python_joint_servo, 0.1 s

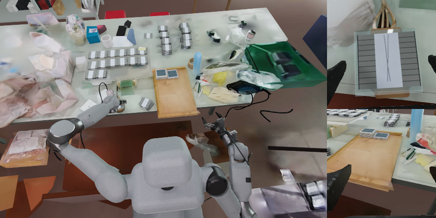R joints -100 62 72 134 41 -31 -26, 421 -317 183, 92 29 -25, 30 -95 1, 100. L joints -51 -44 104 -90 -144 19 -39, 639 314 51, 49 9 -87, 16 -99 0, 100. Camera -122 16 1236, 50 -3 -86, -8 -100 -1
right.servo_j([-1.740, 1.078, 1.260, 2.333, 0.714, -0.532, -0.461])
right.gripper.move(0.100)
left.servo_j([-0.888, -0.760, 1.814, -1.579, -2.509, 0.324, -0.685])
left.gripper.move(0.100)

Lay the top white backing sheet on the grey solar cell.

left.servo_j([-0.916, -0.741, 1.810, -1.565, -2.551, 0.339, -0.716])
